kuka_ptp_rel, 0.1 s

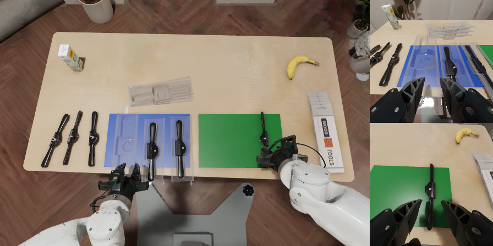R joints -9 -24 -21 -111 113 17 -42, 457 -239 69, 55 5 -84, 8 -100 0, 42. L joints 37 -14 9 -133 -90 -5 59, 367 230 77, 72 4 -69, 6 -100 0, 31. Camera 293 32 854, 29 3 -96, 7 -100 -1

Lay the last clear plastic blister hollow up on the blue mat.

R: PTP_REL {A1 -0.79, A2 -0.88, A3 -0.33, A4 1.12, A5 -0.52, A6 -0.82, A7 0.63}
R: GRIP(42.3)
L: PTP_REL {A1 0.56, A2 -0.72, A3 0.43, A4 1.03, A5 0.59, A6 -0.69, A7 -0.25}
L: GRIP(28.9)
